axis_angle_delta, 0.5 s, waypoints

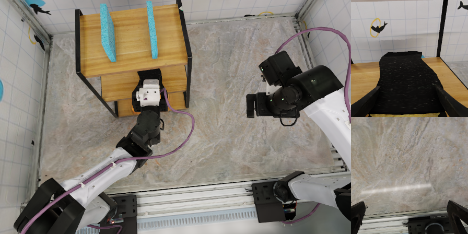R 241 -226 213, 14 -2 -99, -10 -99 1, 95. L 362 110 239, 100 -6 -7, -6 -100 -3, 56. Camera 28 58 873, 32 -2 -95, -9 -100 -1

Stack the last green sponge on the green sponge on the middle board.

right position: 0.0 0.0 0.0; rotation: 0.63 -0.76 -0.15 1.0; gripper: 9.6
left position: 0.0 0.0 0.5; rotation: -0.65 -0.75 -0.10 1.6; gripper: 4.9
